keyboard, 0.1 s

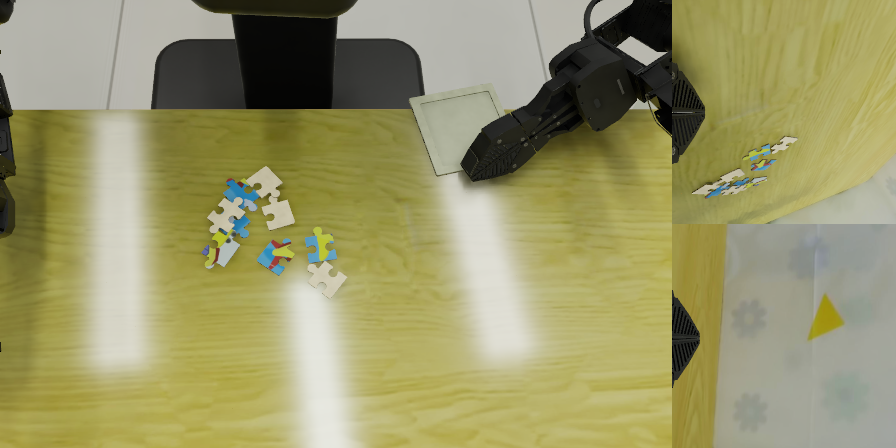R -269 485 67, 14 27 -95, -99 0 -14, 0. L 183 579 331, -77 47 -43, -60 -77 22, 0. Camera 612, 4 91 41, 100 -5 0

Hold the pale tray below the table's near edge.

L> d1 w1
